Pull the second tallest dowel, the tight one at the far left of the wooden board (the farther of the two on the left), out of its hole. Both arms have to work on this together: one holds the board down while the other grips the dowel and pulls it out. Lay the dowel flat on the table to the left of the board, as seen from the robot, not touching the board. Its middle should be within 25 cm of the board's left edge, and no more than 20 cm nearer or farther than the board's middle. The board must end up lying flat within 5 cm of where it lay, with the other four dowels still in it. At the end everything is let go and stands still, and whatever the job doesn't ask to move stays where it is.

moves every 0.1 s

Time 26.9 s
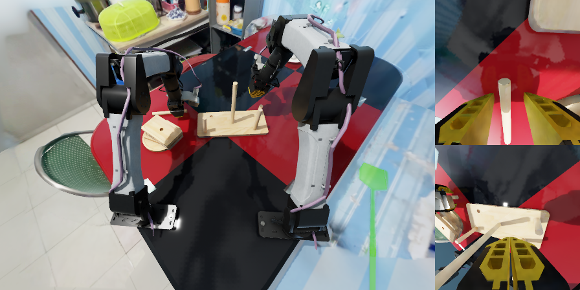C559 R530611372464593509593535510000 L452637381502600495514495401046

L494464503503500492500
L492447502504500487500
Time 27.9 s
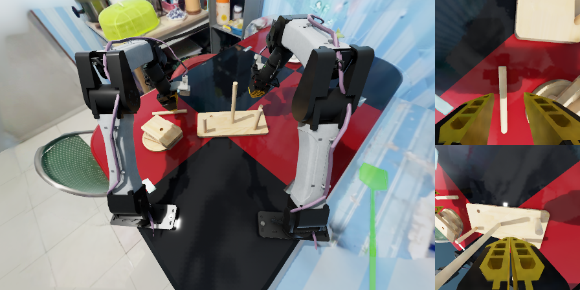C559 R530611372464593509593535510000 L450625380523597493514489402046

L494472506508502504500
L494478505507501504500
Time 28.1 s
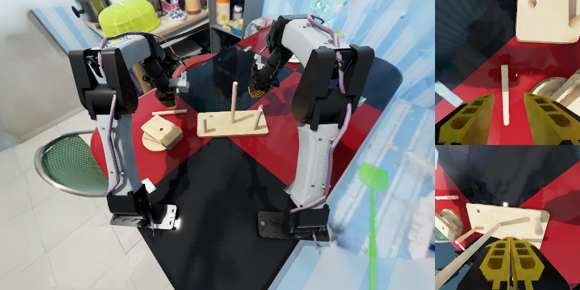C559 R530611372464593509593535510000 L449620381522597498513494401046

L495489503504500504500
L496501500
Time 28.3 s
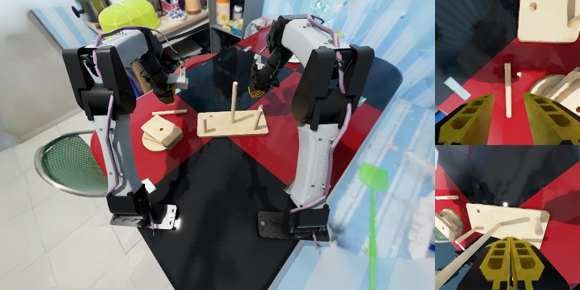C559 R530611372464593509593535510000 L449617382521598501513498401046

L497507499
L498507499
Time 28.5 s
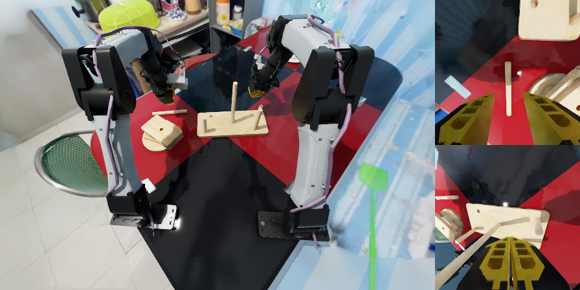C559 R530611372464593509593535510000 L448617382519598501513498401046

L500507499
L501506500
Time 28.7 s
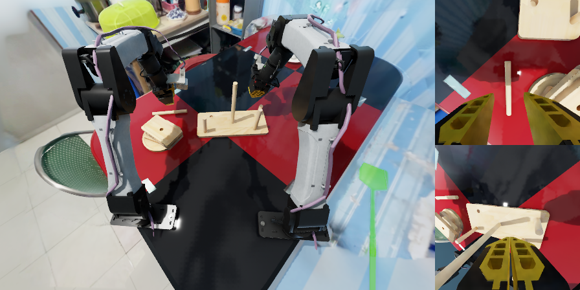C559 R530611372464593509593535510000 L448617382519598500513498401046

L501506500
L500505500
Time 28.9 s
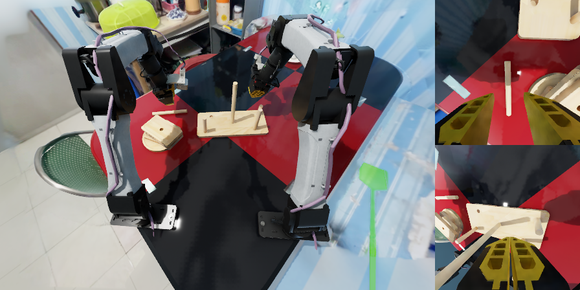C559 R530611372464593509593535510000 L448618382519598500513498401046

L500504500
L500503500
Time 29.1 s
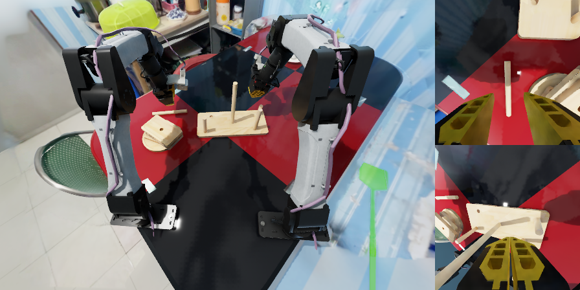C559 R530611372464593509593535510000 L448618382519598500513498401046

L501502500
L501502500
L501502500
L500502500
L500502500
L501502500
L501502500
L501502500
hold
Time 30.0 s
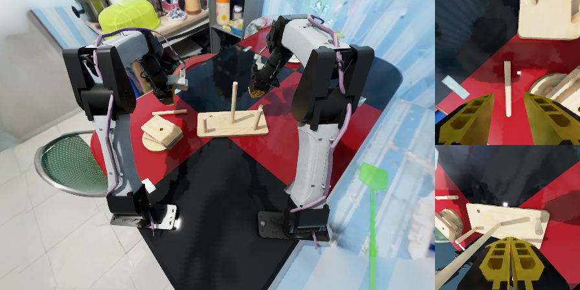C559 R530611372464593509593535510000 L448618382519598500513498401046

hold
hold
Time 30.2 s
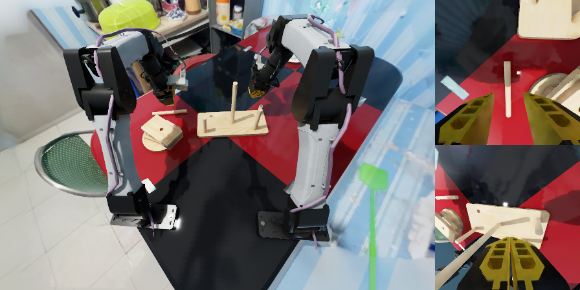C559 R530611372464593509593535510000 L448619382519598500513497401046

hold
hold
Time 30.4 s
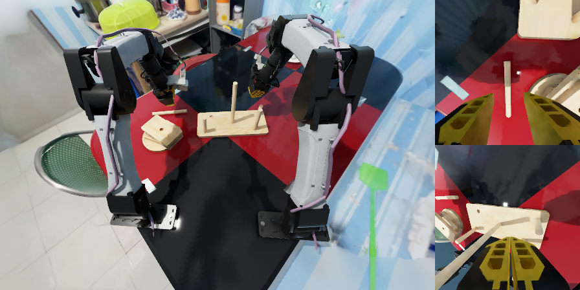C559 R530611372464593509593535510000 L448619382519598500513497401046

hold
hold
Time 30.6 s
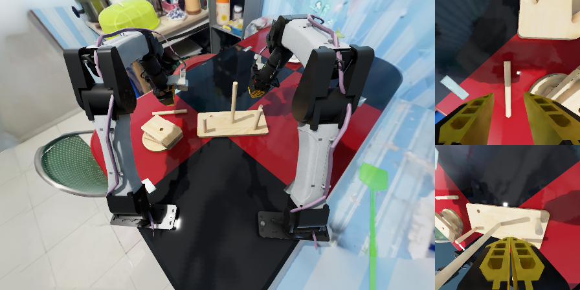C559 R530611372464593509593535510000 L448619382519598500513497401046

hold
hold
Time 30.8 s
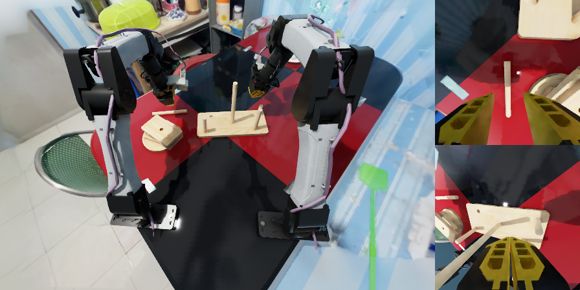C559 R530611372464593509593535510000 L448619382519598500513497401046

done
